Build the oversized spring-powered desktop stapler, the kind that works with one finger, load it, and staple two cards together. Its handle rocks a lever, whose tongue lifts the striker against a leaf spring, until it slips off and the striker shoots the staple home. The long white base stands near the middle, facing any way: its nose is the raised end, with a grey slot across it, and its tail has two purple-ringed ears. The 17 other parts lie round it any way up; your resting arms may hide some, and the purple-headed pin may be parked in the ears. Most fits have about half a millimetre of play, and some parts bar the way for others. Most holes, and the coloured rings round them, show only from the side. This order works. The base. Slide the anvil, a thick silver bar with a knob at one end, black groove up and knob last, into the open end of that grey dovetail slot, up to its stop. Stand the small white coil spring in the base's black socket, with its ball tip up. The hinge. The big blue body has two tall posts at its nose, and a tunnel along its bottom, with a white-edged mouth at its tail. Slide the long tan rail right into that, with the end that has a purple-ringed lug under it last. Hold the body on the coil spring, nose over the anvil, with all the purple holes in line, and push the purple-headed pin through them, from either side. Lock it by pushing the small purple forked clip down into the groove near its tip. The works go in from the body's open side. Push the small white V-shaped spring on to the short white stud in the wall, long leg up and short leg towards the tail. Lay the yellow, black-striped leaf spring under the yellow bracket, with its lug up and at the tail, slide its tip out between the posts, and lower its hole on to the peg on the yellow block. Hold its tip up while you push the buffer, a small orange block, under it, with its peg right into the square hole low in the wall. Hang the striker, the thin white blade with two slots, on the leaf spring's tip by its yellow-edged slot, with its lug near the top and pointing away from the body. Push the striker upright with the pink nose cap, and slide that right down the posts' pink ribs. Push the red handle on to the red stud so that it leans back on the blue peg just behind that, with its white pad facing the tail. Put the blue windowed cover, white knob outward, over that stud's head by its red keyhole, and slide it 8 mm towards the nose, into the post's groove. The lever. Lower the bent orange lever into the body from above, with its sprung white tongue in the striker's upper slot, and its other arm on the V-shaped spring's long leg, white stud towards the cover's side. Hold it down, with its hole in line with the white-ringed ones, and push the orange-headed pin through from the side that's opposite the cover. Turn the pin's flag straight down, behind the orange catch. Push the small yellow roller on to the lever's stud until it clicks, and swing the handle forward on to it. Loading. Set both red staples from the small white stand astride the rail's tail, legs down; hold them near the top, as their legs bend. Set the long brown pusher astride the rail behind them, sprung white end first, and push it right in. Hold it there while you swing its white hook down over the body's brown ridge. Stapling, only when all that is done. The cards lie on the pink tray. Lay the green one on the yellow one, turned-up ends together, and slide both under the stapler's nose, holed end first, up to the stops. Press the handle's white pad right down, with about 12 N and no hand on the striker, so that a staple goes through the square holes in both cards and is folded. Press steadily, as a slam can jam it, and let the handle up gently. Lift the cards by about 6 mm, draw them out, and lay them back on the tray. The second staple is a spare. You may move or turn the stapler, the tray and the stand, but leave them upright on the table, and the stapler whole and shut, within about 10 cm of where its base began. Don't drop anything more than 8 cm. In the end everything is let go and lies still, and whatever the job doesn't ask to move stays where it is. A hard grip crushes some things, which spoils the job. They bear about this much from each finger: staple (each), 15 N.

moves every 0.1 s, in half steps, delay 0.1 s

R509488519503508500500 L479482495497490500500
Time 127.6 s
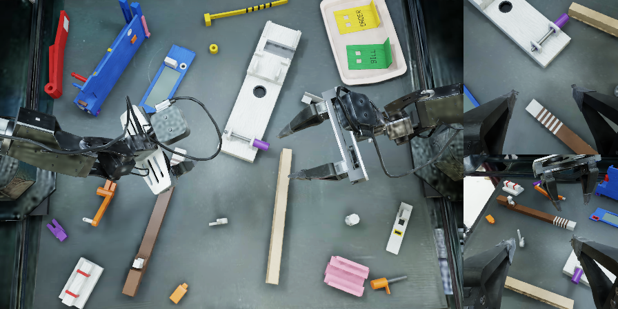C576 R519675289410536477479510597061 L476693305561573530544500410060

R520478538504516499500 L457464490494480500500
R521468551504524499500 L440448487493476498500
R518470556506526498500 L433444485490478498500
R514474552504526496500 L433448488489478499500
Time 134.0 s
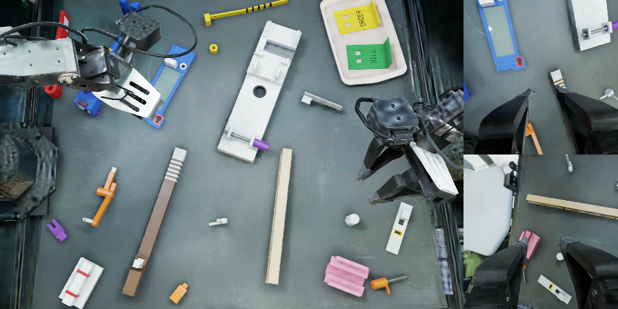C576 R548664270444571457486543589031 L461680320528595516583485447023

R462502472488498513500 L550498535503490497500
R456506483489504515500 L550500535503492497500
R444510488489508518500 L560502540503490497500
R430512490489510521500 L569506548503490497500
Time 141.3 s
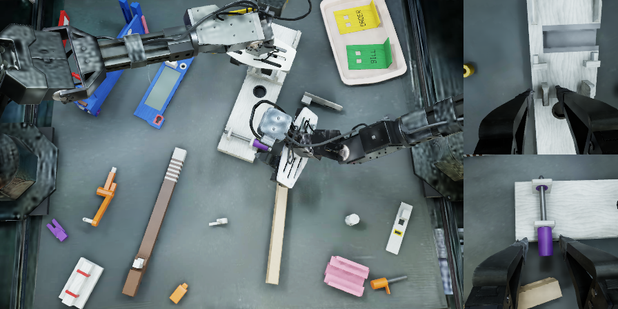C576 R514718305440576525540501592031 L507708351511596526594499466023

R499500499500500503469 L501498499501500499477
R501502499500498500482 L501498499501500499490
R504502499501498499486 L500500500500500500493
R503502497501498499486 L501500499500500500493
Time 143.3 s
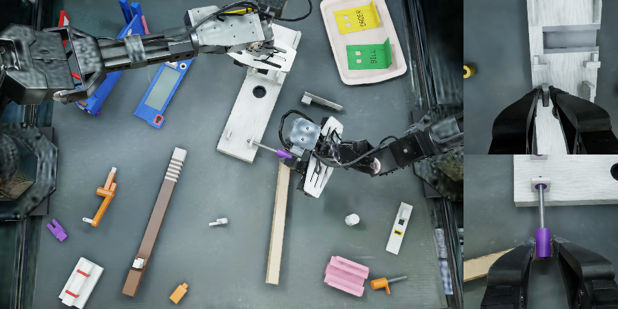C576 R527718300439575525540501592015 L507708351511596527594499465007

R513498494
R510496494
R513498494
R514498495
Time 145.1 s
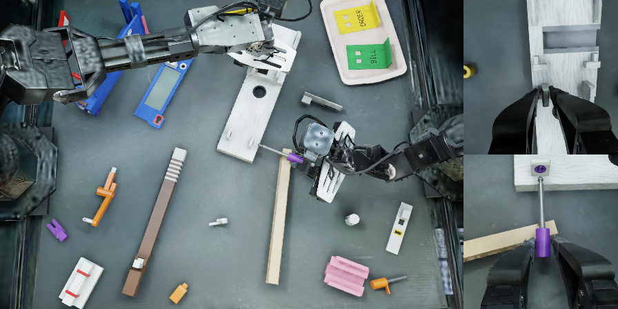C576 R531717298439575525540501592015 L507708351511596527594499465007

R517454507500502500490
R523450511499504499490
R541468531496510496490
R554488546495512494490
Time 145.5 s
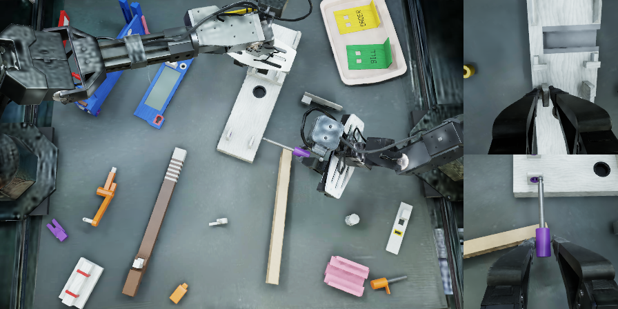C576 R535708300439575526540501592015 L507708351511596527594499465007

R556504554496514493490
R554526554496512493490 L496498493499492499493
R551544551496512493490 L491496487499486499493
R539542540498508494490 L490498485499486499493
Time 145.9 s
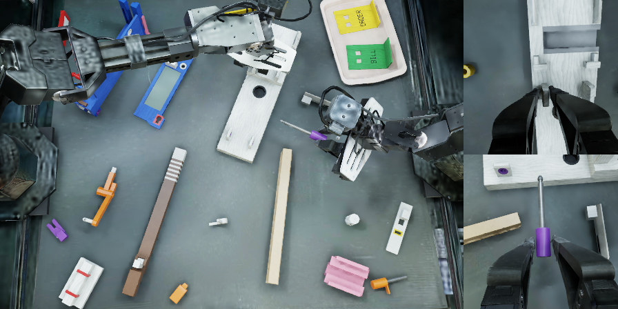C576 R544710309443577529547502588015 L507708351511595528594499467008

R526542523500504494490 L484498479497482500493
R515546511 L479498473496478498493
R508550503 L475498469496474501493
R507548502 L475498463496476501493
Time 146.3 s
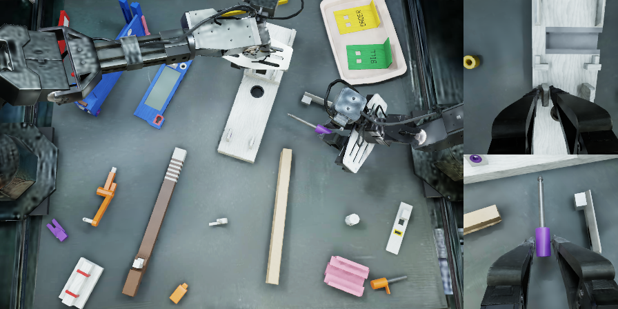C576 R546716312444578530550502587015 L504708350509595530598498479008

R510544502500498494490 L475498460496476501492
R510538502500498494490 L477498456494478500492
R510528505503498495490 L477500453494478502492
R511520506503500495490 L477498453493478501492
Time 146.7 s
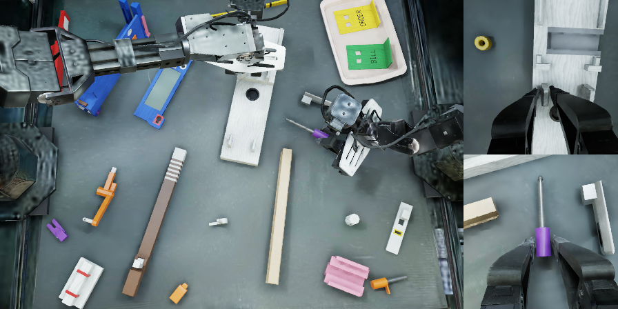C576 R545721311444578529548503587015 L500708347505595531600497493009

R511514506 L484498458494486502492
R511512503 L485498459494486502492
R511512503 L487498458496486501492
R511512503 L486498457496486501492
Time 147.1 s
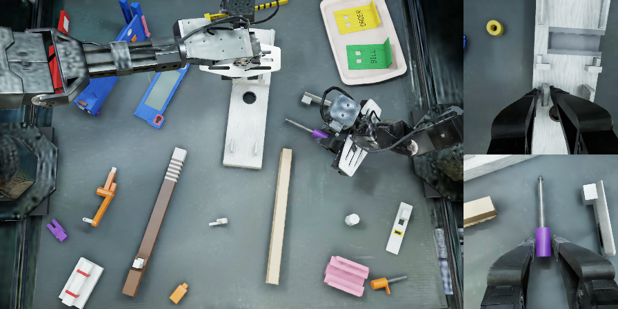C576 R546722312444578529548501587015 L498708344501595531600498503009

R508508503 L488498457494488500492
R505504503 L488498457496488501492
R504502502 L488498457496486501492
L491498460496490501492
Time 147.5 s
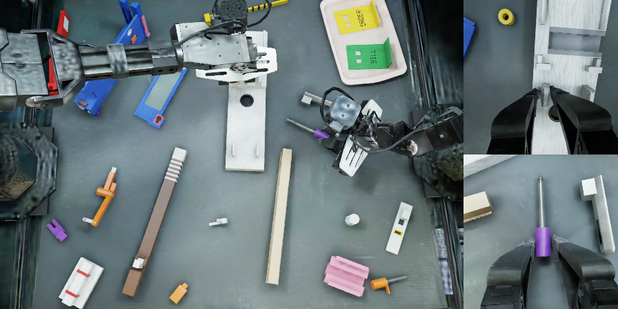C576 R547723312446578530549501587015 L496708342499595531599497511009

L495498464496496501492
L496498466
L499496469
L499496469
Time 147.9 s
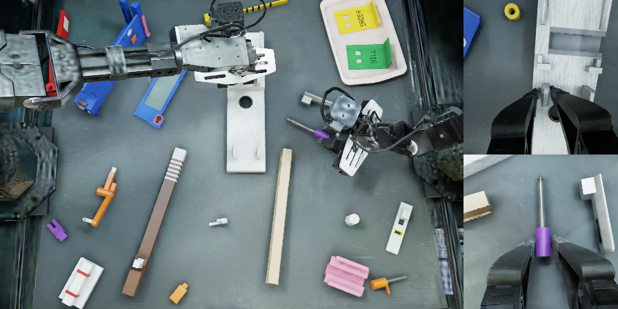C576 R547723312446579530549501587015 L496708341498595531599497514009

L499496469
L502498472
L503498479
L504498486
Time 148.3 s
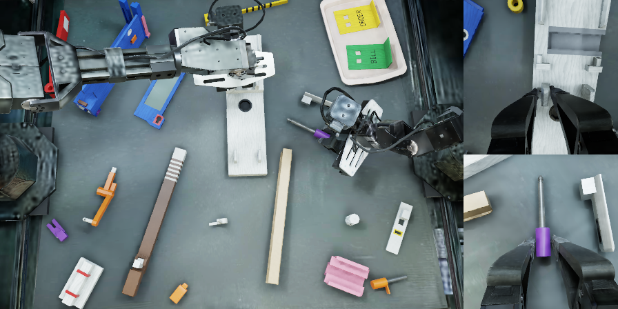C576 R547723312446579530549501587015 L495708338497596529599499514008

L503496492
L502498496
L504498502
hold
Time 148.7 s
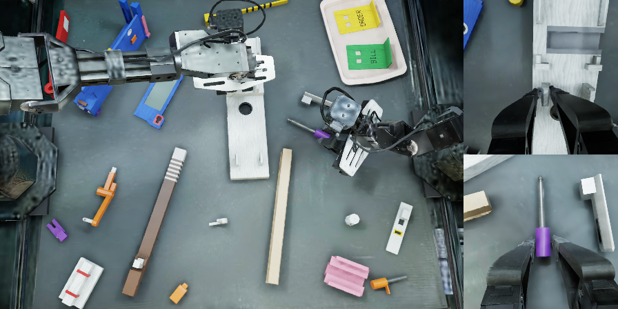C576 R547723312446579530549501587015 L495708337497596529599499514008

L503498503
L501498501
L503498503
hold
L501498501
L501498501
L503498503
hold
R500500500500500500514 L500500503500498500492
R500500500500500500512 L501502501500496500492
R500500500500500500509 L503500503500492500492
L503500503500490500492
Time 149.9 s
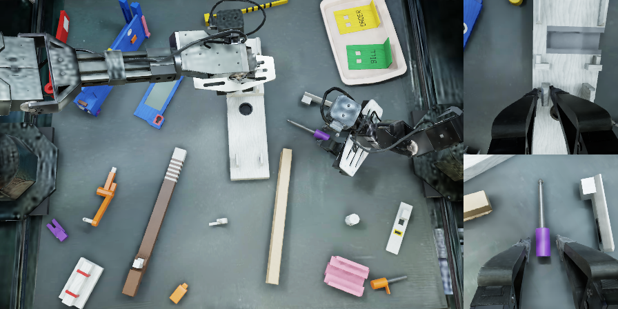C576 R547723312446579530549501587026 L495708336497596528599499515008

R504490496 L502502506500490500492
R510480491 L499502514500490500492
R513474491 L497502521501492501493
R513476488 L499502523501492501493
